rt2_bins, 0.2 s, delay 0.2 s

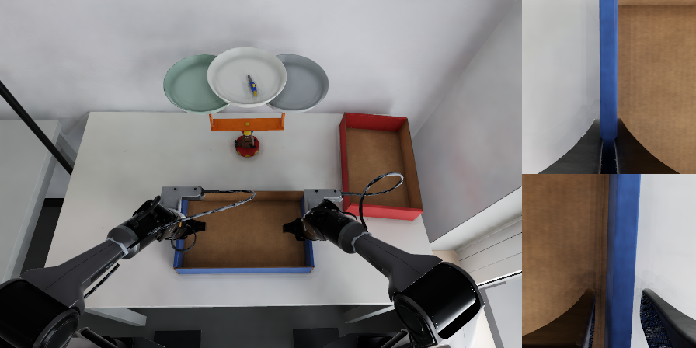R 280 -148 25, 17 0 -99, 2 -100 0, 34. L 276 178 44, 25 0 -97, 2 -100 1, 9. Camera -3 1 850, 48 -3 -87, 1 -100 3

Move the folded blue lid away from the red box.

0 127 129 149 128 128 128 160 127 130 129 128 128 129 255
